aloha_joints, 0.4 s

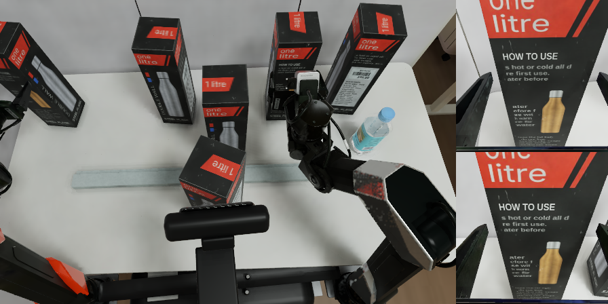R joints 33 99 -49 -53 -33 -2, 430 -180 225, 100 -2 -5, -2 -100 1, 94. L joints 29 101 -48 -55 -39 -2, 431 465 228, 99 -13 -5, -13 -99 0, 94. Camera -2 -32 790, 41 1 -91, -2 -100 -2
[0.511, 1.755, -0.840, -0.963, -0.678, -0.026, 0.99, 0.579, 1.729, -0.847, -0.925, -0.579, -0.027, 1.00]

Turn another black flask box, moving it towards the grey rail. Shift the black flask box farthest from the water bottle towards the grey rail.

[0.452, 1.822, -0.944, -0.923, -0.622, -0.020, 1.00, 0.526, 1.798, -0.952, -0.888, -0.528, -0.023, 1.00]
